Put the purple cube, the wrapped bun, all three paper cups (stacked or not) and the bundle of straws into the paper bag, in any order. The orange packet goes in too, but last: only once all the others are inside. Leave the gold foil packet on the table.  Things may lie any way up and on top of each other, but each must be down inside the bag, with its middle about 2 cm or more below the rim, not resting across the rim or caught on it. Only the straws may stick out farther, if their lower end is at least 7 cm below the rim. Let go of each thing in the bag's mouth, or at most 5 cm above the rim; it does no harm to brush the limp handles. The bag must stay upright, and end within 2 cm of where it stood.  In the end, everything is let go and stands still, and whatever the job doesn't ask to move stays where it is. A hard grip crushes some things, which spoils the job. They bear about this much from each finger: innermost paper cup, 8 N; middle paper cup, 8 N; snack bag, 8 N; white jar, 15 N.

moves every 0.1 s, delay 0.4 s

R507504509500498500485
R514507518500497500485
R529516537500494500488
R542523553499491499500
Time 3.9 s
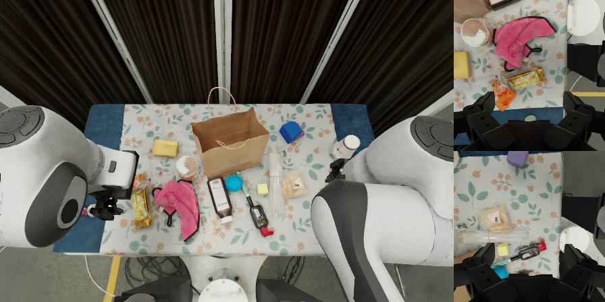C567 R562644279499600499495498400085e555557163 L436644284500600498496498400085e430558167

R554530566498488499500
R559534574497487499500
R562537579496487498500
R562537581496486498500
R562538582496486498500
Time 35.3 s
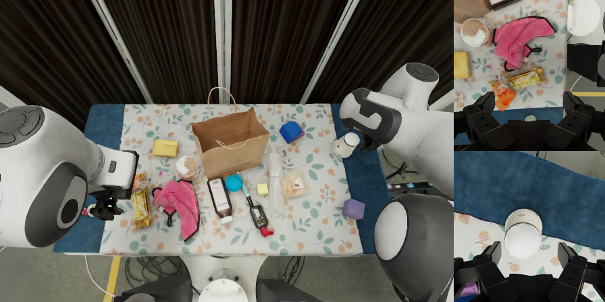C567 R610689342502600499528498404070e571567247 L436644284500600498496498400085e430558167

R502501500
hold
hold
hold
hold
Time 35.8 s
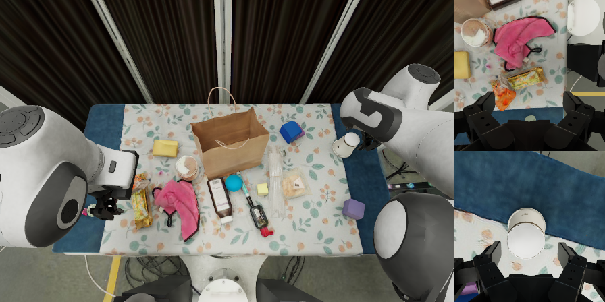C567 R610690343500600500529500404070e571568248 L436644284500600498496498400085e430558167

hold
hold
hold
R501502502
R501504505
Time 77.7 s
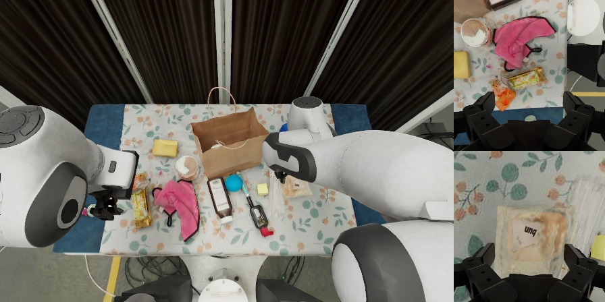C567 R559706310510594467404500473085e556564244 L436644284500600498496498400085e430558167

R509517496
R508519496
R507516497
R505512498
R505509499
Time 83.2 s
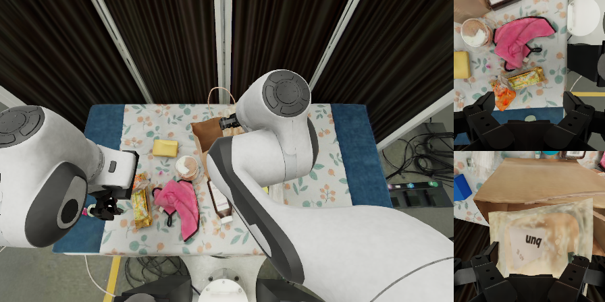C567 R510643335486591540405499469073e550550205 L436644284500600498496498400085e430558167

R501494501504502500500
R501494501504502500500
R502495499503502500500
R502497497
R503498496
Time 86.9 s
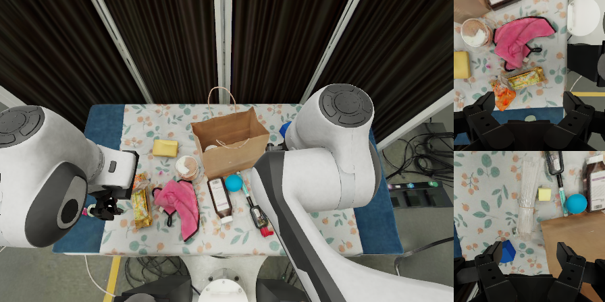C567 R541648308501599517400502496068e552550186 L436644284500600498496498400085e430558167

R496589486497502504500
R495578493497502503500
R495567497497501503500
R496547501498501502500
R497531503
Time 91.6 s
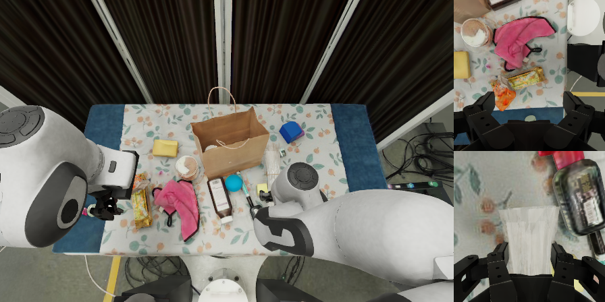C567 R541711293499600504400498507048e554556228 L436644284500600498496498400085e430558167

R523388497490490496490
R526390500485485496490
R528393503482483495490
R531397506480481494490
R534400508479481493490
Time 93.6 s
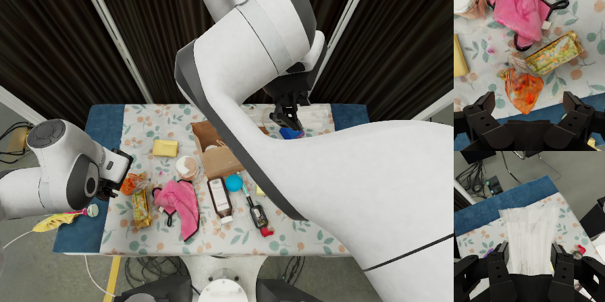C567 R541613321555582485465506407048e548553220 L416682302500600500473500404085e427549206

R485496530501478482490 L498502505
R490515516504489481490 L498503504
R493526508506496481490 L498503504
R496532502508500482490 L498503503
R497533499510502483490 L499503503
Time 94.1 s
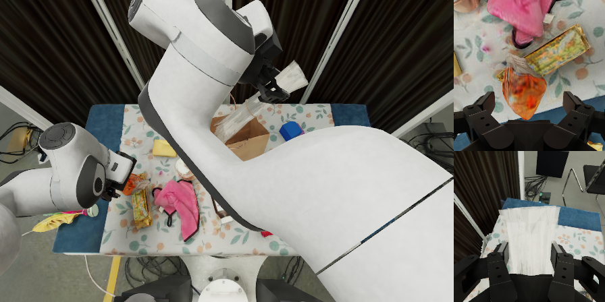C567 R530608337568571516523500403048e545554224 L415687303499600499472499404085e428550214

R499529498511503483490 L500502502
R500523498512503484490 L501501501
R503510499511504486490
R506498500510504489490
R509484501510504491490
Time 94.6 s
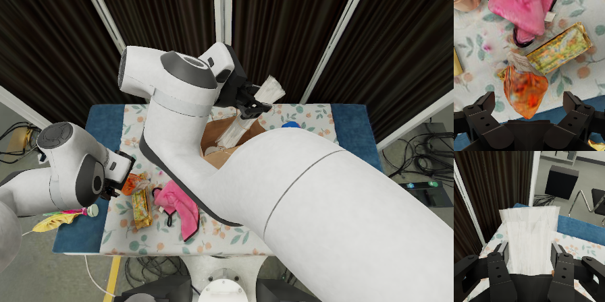C567 R523626339578558523532494406048e540558231 L414688303500600500472500404085e428550215

R511475502509504493490
R512471502509504494490
R512471502509504495490
R512471501509504495490
R512471501509504495490
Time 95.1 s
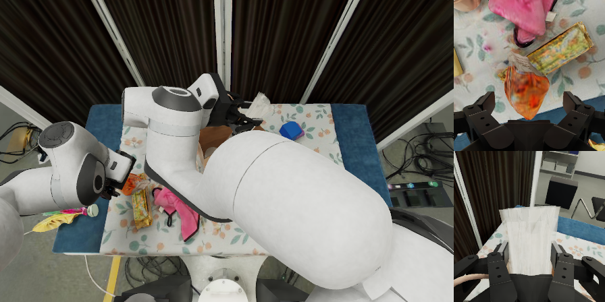C567 R520639338583550526533494406048e537562236 L414688304500600499472499404085e428550215

R510474501507504496490
R507481500504503498490
R504490500
R502497501
R501502501
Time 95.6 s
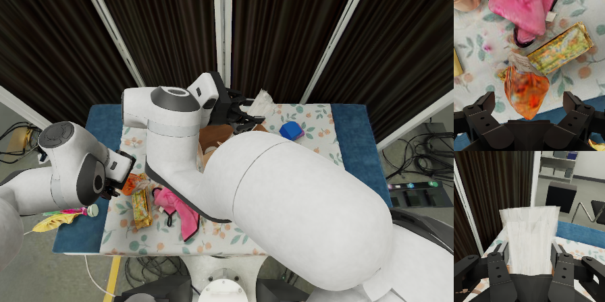C567 R521636339585546526531497405048e537562236 L414688304500600499472499404085e428550215

R500504501
R499504501
R498504501
R498504501
R499503501
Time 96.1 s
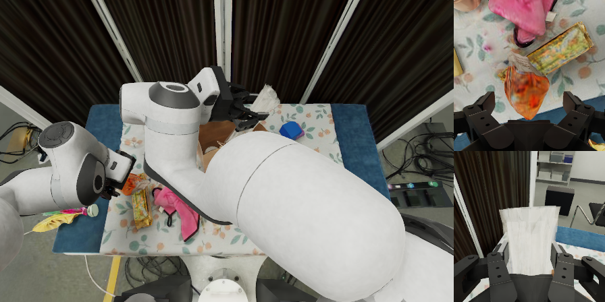C567 R523631338586544526529500404048e537561235 L414688304500600499472499404085e428550215

R499502501
hold
hold
hold
hold
hold
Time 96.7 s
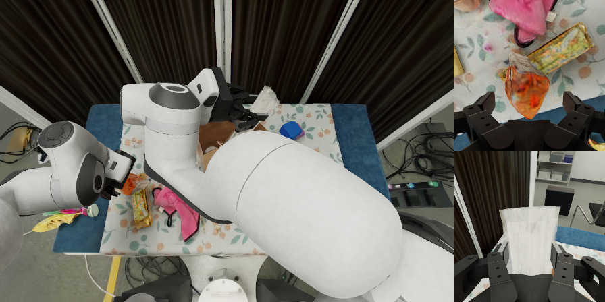C567 R523632338586544526529499404048e537561235 L414688304500600500472500404085e428550215

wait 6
R500500500500500500532
R500500500500500500532
R500500500500500500532
R500500500500500500525
R500500500500500500516
R500500500500500500507
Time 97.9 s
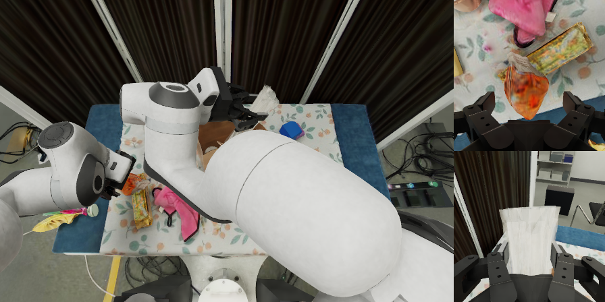C567 R523632339586544526529500404052e537561236 L415688304500600500472500404085e428550215

hold
hold
hold
hold
hold
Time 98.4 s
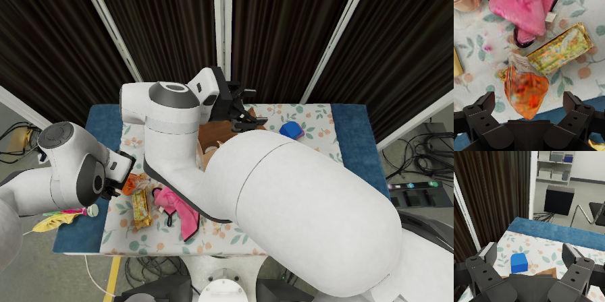C567 R522632339586544526529500404080e537561235 L415688304500600500472500404085e428550215

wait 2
R501489500498500506500 L500513501
R502477500496500513500 L500525501500501500500
R504456500492500527500 L499538502
R506438499488499538500 L499547503
R515433502488498543500 L497544504
R522435504489497542500 L497537505
R534458508489497544500 L497524506
R543480513488497547500 L497514508
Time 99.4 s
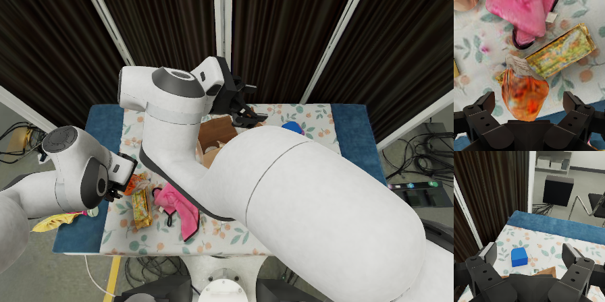C567 R522627339580556522527499404080e539559233 L415692303501600500473500404085e428551218

R550496509487497549500 L498507509501503501460
R555502505487497550500 L498504509501503501460
R555501484492497536500 L498504509501503500460
R553498466498497522500 L498504508501502500460
R543497445501497510500 L498505507501502500460
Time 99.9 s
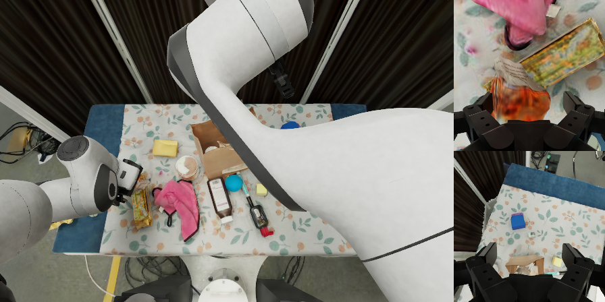C567 R534608341537592508526498404080e549553222 L415702302500600499473499404083e429553228

R533496428502498505500 L498505504500501500460
R525497428503498503500 L499506502500501500460
R522498433504498503500 L499505501500500500460
R516501449504499503500 L499504501500500500460
R511504464504499503500 L499504501
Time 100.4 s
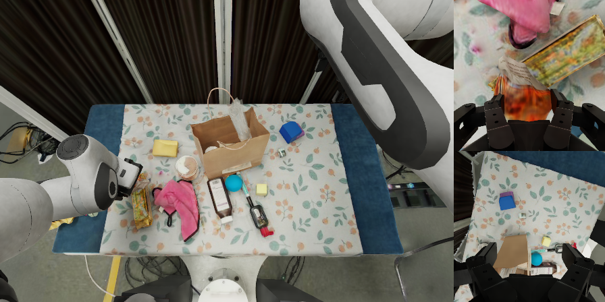C567 R558609335503600497528496404080e556552217 L415702303500600500472500404053e429553228

R504506479504499503500 L499504501
R500506489504499503500 L499504500
R499505495504499503500 L499504500
R499504497504499503500 L499504500
R499503497504499503500 L499504500
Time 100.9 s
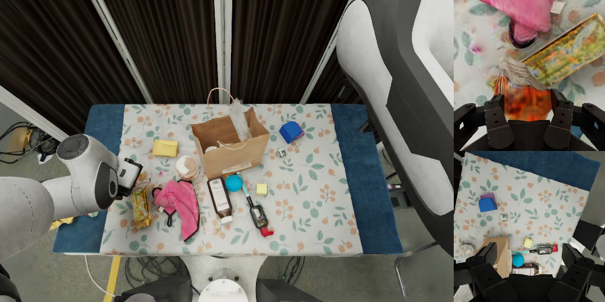C567 R566607316503600497528496404080e554549200 L415702304500600500471500404053e429553229

R499502497503499503500 L499504500
R499501496503499503500 L499504500
R500500496 L499504500
R500500497 L499504500
L499504500
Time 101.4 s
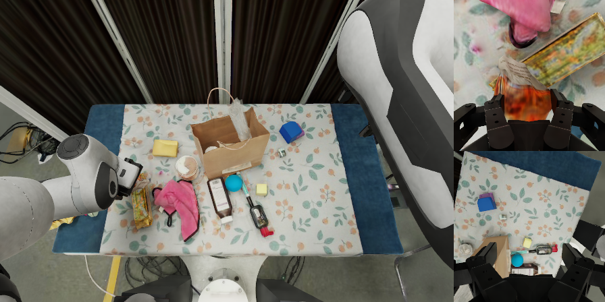C567 R566608315502600498529497404080e554549197 L415702304500600500471500404053e429554229

L499504500
L499504500
R500501502 L499504500
R500500502 L499504500
R500500503 L499504500
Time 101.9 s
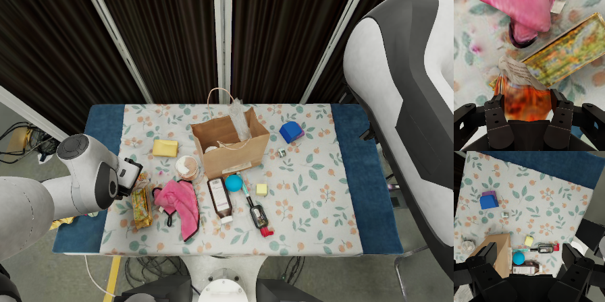C567 R566608314500600501529501404080e554549195 L415702304500600500471500404052e429554229

R500500503 L499504500
R500500503 L499504500
R500500503 L499504500
R500500502 L499504500
R500499502 L499504500
R500499502 L499504500
R500498502 L499504500
R500498502 L499504500
R500498501 L499504500
L499504500
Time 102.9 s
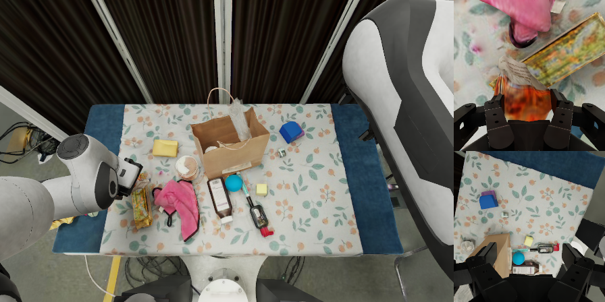C567 R566608314500600500529500404080e554549195 L415702304500600500471500404052e429554229

L499504500
L499504500
L499504500
L500491500500497497490
L500479500500495493490
L502453499500491485490
L503427498499488478490
L512406499500486473490
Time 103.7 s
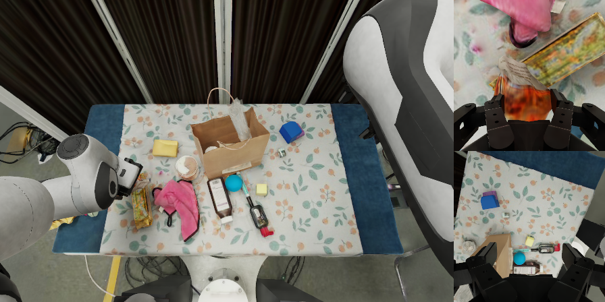C567 R566608315499600501529501404080e554549195 L415702304500600500471500404052e429553228

L520393501502485470490
L537396503502484469490
L550403504502484469490
L562415507500484469490
L570425509499483469490
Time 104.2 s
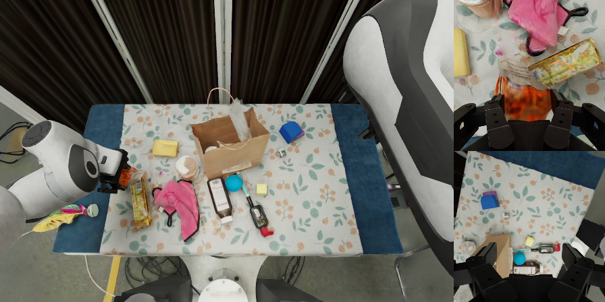C567 R566608315499600501529501404080e554549195 L416686307520598501485504401052e427551219

L575431511498483469490
L577433512497483469490
L579437513497483470490
L581439514497484470490
L585451514497489479490
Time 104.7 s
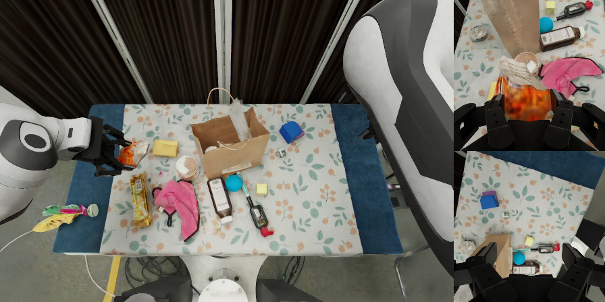C567 R566608315499600500529500404080e554549195 L435654313555583513509509401052e426549201

L587463516498494488490
L584478517498497495490
L580487518498498498490
L562501516
L546510515
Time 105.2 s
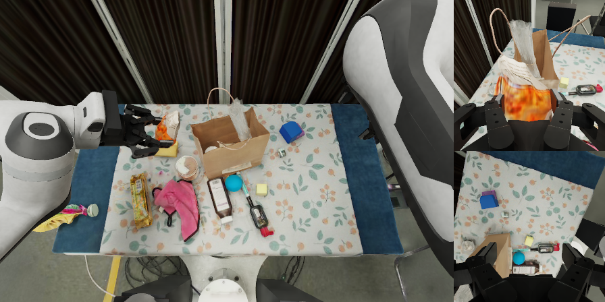C567 R566608314499600500529500404080e554549195 L465634322576559525530502405052e426550198

L528518511
L517521509
L509522505
L505523503
L503518501
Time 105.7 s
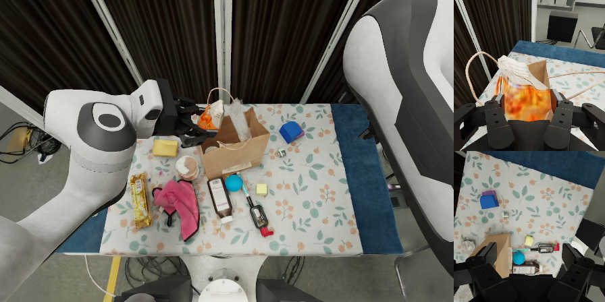C567 R566608314499600500529500404080e554549195 L491633327577558526531500405052e430549204

L503514500
L503506499
L503499498
L503495498
L503493498
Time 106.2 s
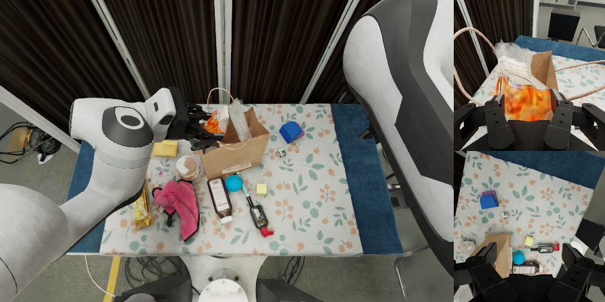C567 R566608314499600500529500404080e554549195 L494643329577558526532499405052e433550211

L503492498
L503492498
L503493498
L502494497
L501495497
L500497497
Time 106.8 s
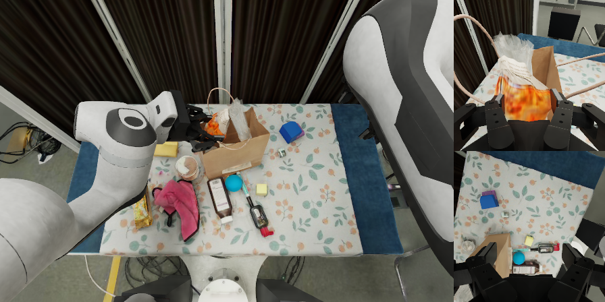C567 R566608314499600500529500404080e554549195 L494646330577558526532499405052e433550213

L499499497
L499501497
L499502497
L499502497
L499501498
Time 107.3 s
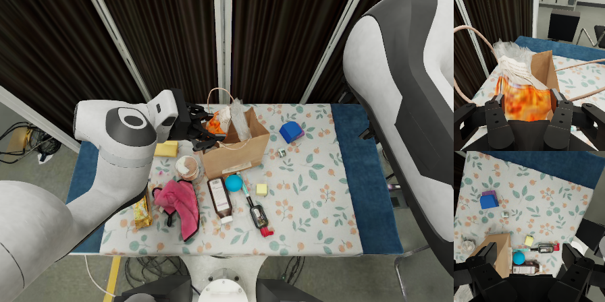C567 R566608314499600500529500404080e554549195 L495644330578557526532500405052e433550212

hold
hold
hold
hold
hold
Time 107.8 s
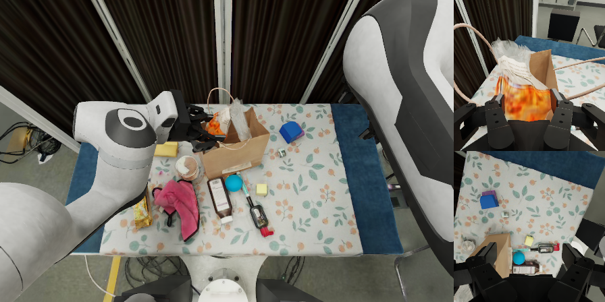C567 R566608314499600500529500404080e554549195 L494644329578558526532500405052e433550212

hold
L500500501500500500533
L500500501500500500533
L500500501500500500533
L500500501500500500525
L500500501500500500517
L500500501500500500508
hold
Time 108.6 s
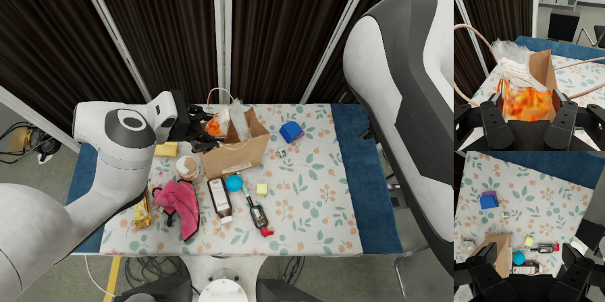C567 R566608314500600500529500404080e554549195 L494644329578557526532500405064e433550212

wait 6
L490493497
L481486494
L459475487
L440468477
L426468468
L420471462498502499500
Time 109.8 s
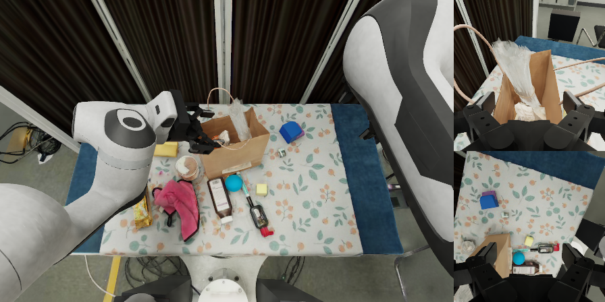C567 R566608314500600500529500404080e554549195 L494643329578557527532500405085e432550211

L431479462497502499500
L444486465497502499500
L464493472497502499500
L478498477496502500500
L490501483496503500500
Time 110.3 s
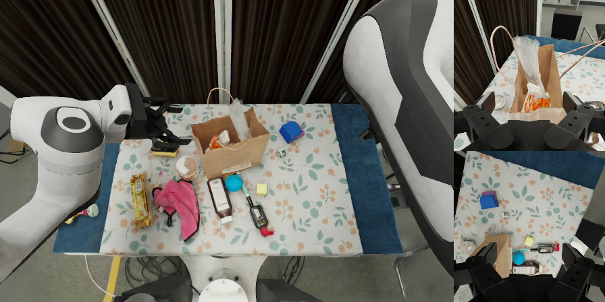C567 R566608314500600500529500404080e554549195 L471633326577557529533502406085e427549200

L496503486496503500500
L498503488497502500500
L498503489497502500500
L498503489497502500500
L498502489497502500500
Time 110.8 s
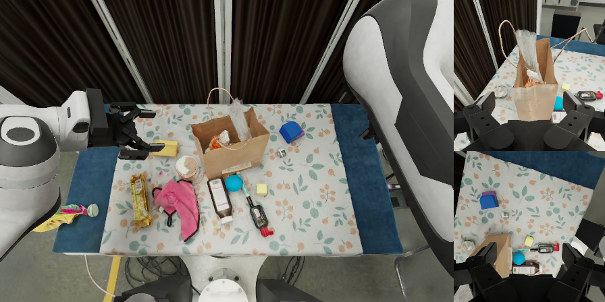C567 R566608314500600500529500404080e554549195 L459630320577557529534502406085e425550192

L498501491497502500500
L498500493
L499500496
hold
hold
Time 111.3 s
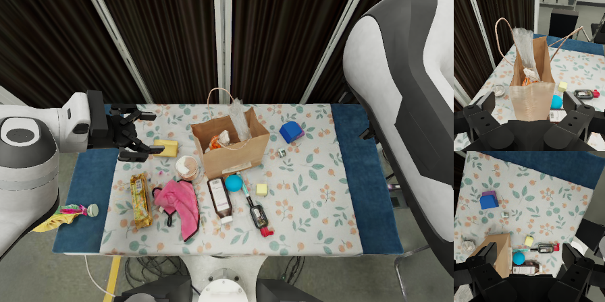C567 R566608314500600500529500404080e554549195 L459630318577558527532501405085e425550191

hold
hold
hold
hold
hold
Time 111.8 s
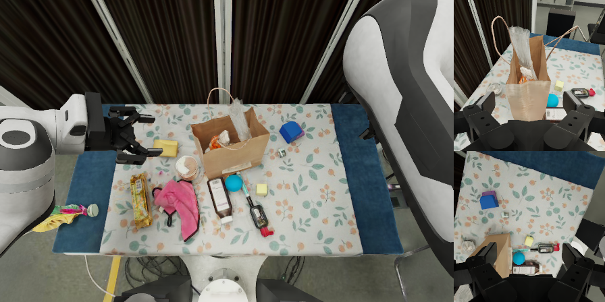C567 R566608314500600500529500404080e554549195 L458630317578558526532499405085e425550190

hold
hold
hold
hold
hold
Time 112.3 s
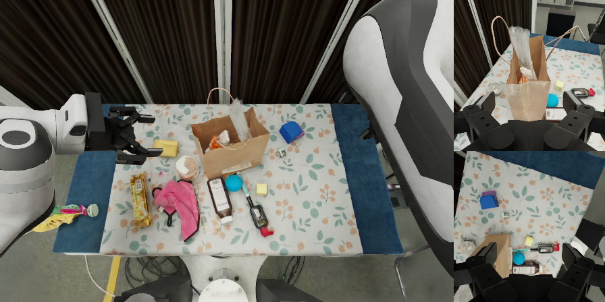C567 R566608314500600500529500404080e554549195 L458630317578558526532499405085e425550190

hold
hold
hold
hold
hold
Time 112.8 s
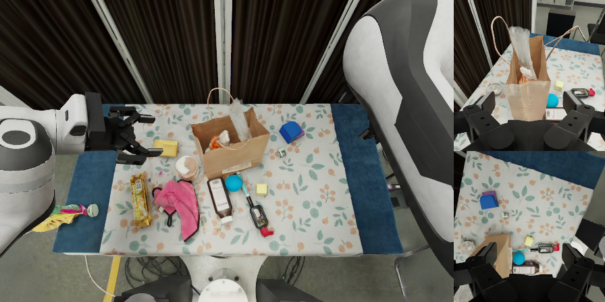C567 R566608314500600500529500404080e554549195 L458630317578558525532499405085e425550190

done
